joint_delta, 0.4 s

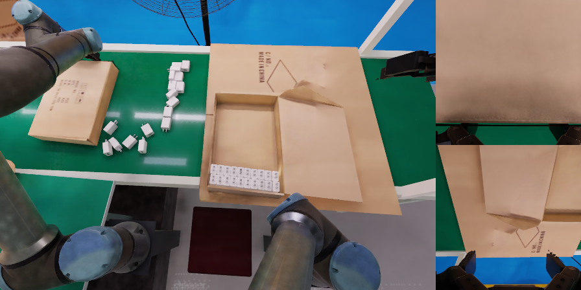R joints 46 -127 111 -95 -70 -40, 377 -356 427, 48 2 -87, -1 100 2, 88. L joints 106 -44 76 -137 -95 17, 744 629 34, 27 -1 -96, 2 100 0, 88. Camera 70 -6 778, 37 4 -93, 6 -100 -2

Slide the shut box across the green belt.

L520417653430494519500
